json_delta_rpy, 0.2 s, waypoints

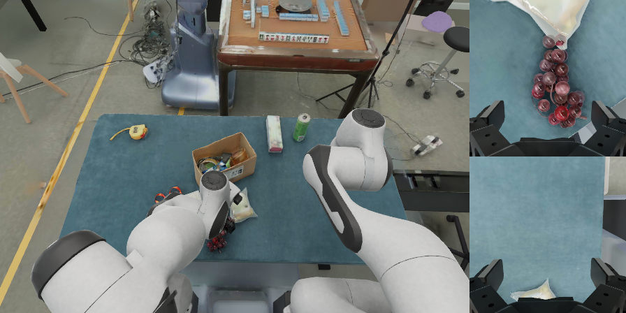R 334 -254 325, 1 -1 -100, -100 0 -1, 85. L 269 88 112, 0 0 -100, -61 -79 0, 85. Camera -86 26 1119, 54 1 -84, 5 -100 2

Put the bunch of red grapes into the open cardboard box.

{"left": {"position": {"x": 1.2, "y": -1.8, "z": -27.9}, "rotation": {"roll": 0.0, "pitch": 0.1, "yaw": 2.1}}}
